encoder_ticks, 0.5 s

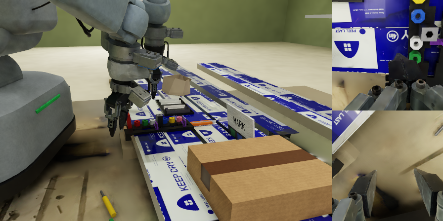R joints -12 49 -65 107 154 2 66, 246 -73 156, -18 14 -97, -40 -92 -6, 43. L joints -5 -50 76 -102 -152 4 -73, 339 155 181, -4 13 -99, 24 -96 -14, 0. Camera 379 -722 448, 1 94 -34, 100 -1 0
1913,2610,1308,3261,3798,2075,2794,43,1995,1474,2907,884,315,2092,1214,0

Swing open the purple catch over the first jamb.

1799,2478,1431,3211,3870,2006,2729,44,2024,1342,2896,1004,300,2079,1206,0
